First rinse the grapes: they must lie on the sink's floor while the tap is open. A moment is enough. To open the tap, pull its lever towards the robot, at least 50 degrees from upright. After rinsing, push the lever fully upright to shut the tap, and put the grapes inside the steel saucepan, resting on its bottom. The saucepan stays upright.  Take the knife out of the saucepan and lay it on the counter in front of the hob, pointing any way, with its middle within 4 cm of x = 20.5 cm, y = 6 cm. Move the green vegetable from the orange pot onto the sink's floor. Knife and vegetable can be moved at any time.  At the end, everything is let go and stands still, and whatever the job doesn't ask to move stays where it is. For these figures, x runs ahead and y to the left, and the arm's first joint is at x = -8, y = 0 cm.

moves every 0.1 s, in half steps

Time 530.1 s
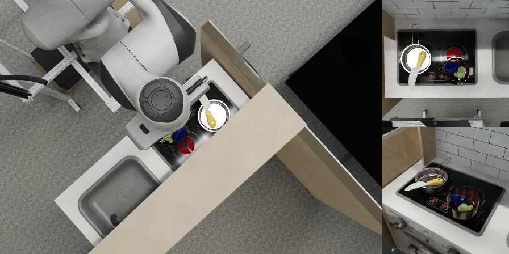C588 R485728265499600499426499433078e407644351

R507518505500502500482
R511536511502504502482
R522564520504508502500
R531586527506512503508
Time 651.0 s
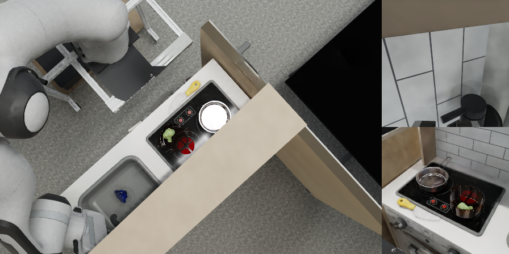C588 R447783179586541471470588536015e409668266

R414462581504496522534
R418474588506496518534
R440484580502490520521
R461490570500484522500
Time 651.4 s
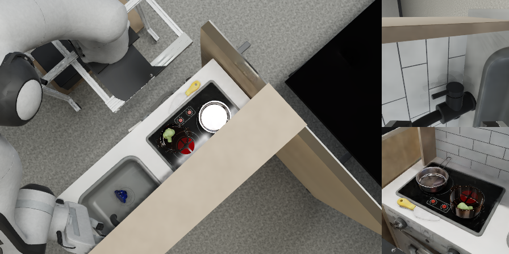C588 R437781186583547472463586535050e408662272

R476492559496480524500
R483494552497478526500
R483496548497480526500
R482498546497482528500
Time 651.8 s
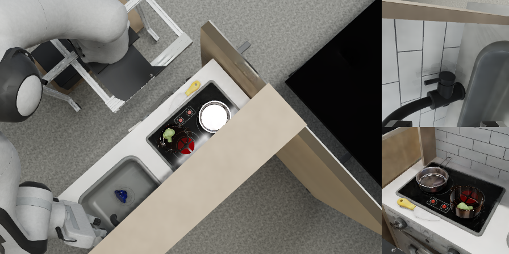C588 R436781190583552478454584528049e409661273

R480500544497484528500
R480502542497484528500
R480502542497486526500
R480502540497486526500
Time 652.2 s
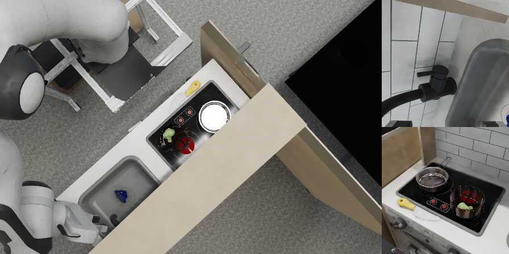C588 R435782192580557482446582522049e410660274

R480502542499488526500
R480502542499488526500
R480502542498488524500
R480502540498488524500
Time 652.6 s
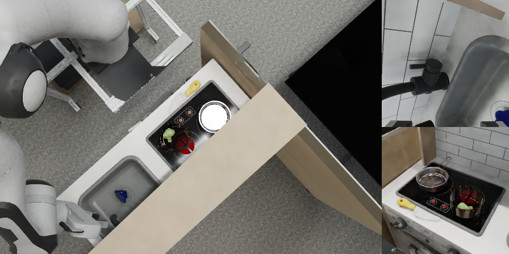C588 R435783194577562485440578517049e411659274

R480502540496488524500
R480502540496488524500
R480500540496488524500
R480500540498490524500
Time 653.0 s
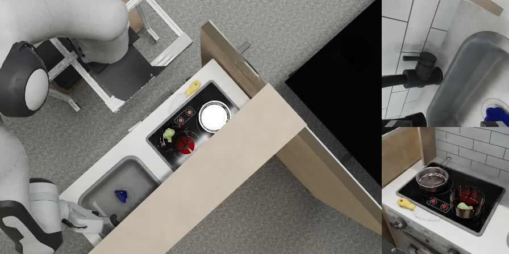C588 R434785196574566488435575511049e412659274

R480498540498490524500
R478498540498490524500
R478500540496488524500
R478500542497486526500
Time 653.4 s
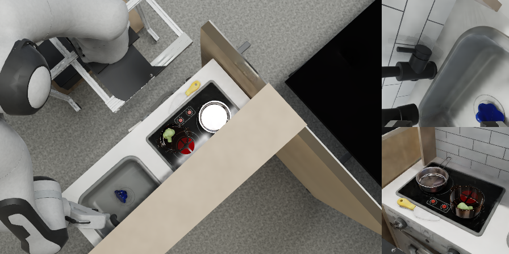C588 R434786198571570490430572506049e413658275

R476502543495484529500
R476504545493484529500
R478504546491480533500
R477506549491478535500
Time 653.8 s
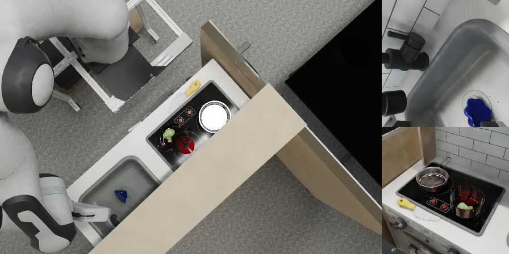C588 R433789201565576493424565497049e415657275

R479508550490474539500
R479508550488470543500
R481508550485466548500
R481506550485464548500
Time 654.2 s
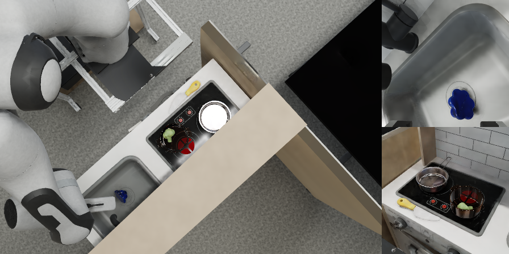C588 R433792204553585497416551482049e418656275

R483508550483464548500
R485510550483464548500
R487512548483462548500
R490514545483462548500
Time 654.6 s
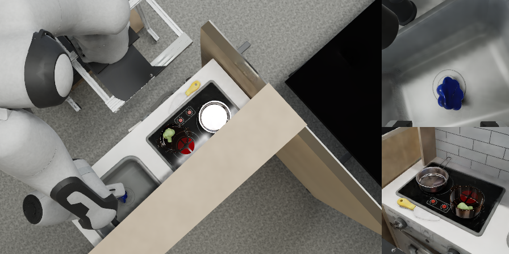C588 R434797209535594498413532462049e423656275

R496514539481462548500
R497514532480464546500
R495508527485474536500
R492508521487478531500
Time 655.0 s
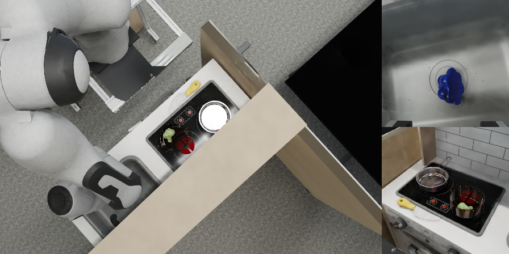C588 R437800212519598495417513445049e430656274

R489506513489482527500
R489506511489484527500
R491506509488486525500
R495504509488488525500
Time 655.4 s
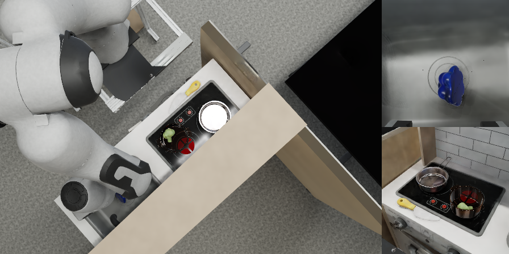C588 R438802213510599493422503437049e435657273

R495504509488488523500
R495502507488488523500
R493498507490492517500
R488494505491498513500
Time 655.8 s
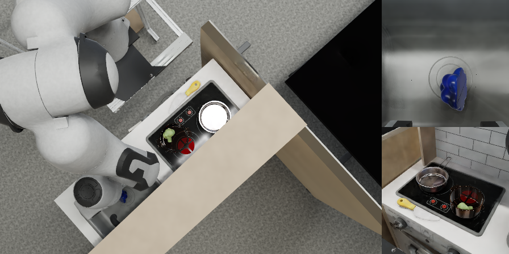C588 R440804213503600491427496432049e440659272

R484490506493500509500
R480488504495502507500
R480486504495502507500
R482486504495502507500
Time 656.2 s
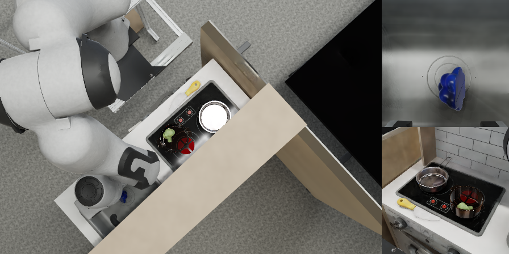C588 R439804213501599490427494432049e441659272

R486486505494502505500
R495488507
R501488506
R502490504
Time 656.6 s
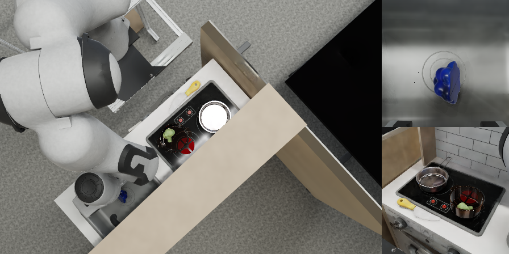C588 R438804214499599488427491432049e441659272

R502490502
R500494500
hold
hold
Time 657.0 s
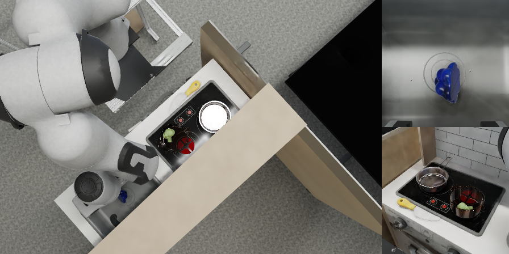C588 R438802214500599487427491433049e441658273

hold
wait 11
R504508496502500500491
R505512491502500498491
R505514485
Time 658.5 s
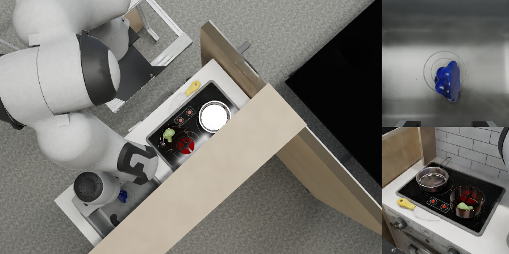C588 R438803214500599488427491433038e441658273

R506516481500500496500
R506516481
R508516481497498494500
R508516479497498494500
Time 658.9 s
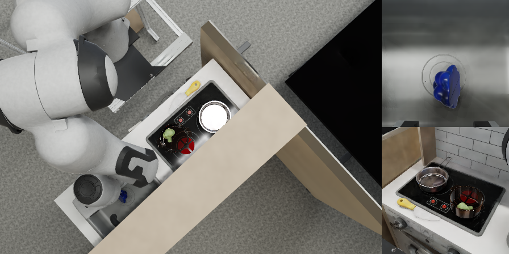C588 R438805212502599488426493433039e439660271

R510516481495498494500
R508516479495498494500
R510516479495498494500
R508516479494498497500
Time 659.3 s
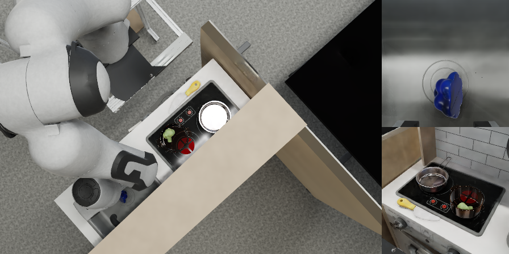C588 R439806211505599488426496433039e436661269

R508518479494498497500
R508520479494500497500
R508520481494500499500
R504522483494500499500
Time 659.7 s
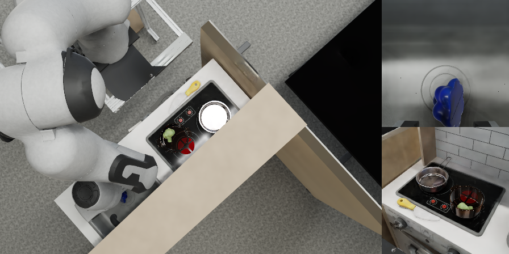C588 R440808210507599488426497433039e434663267

R504522483494498501500
R505520485494498501500
R505522485494498501500
R505522485494500501500
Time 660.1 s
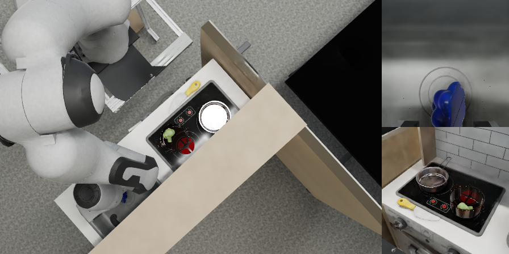C588 R441811209508599488426498433039e433665265

R503522486494500503500
R503522486494500503500
R503524486494500503500
R503522486492498503500
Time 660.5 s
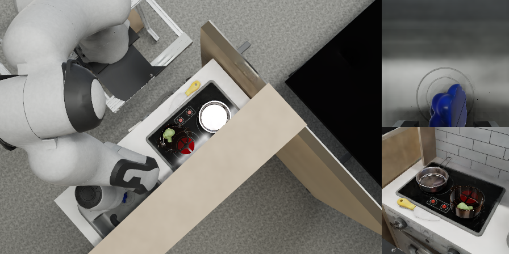C588 R441813209507599488426497433039e433667263

R505522485492498503500
R505524485494498501500
R505522487
R503520486494500501500
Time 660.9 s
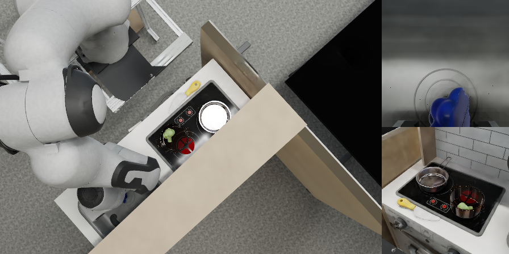C588 R441816208508599488426497433039e433669262

R503520486494500501500
R503514488494500503500
R503508492494498503500
R503500494494498503500
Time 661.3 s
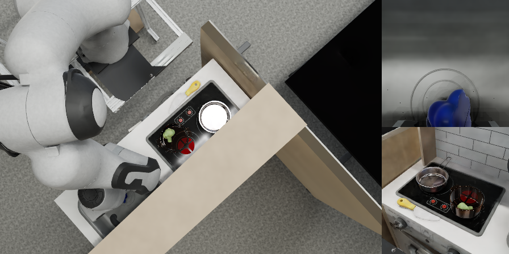C588 R441818208508599488426498433039e433671260

R504496496492498503500
R504496496492498503500
R504496496494498503500
hold
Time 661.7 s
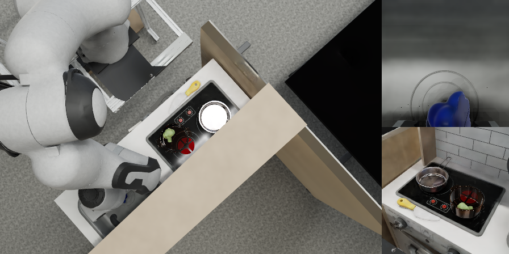C588 R442817208507599487426497433039e433671260

hold
hold
hold
hold
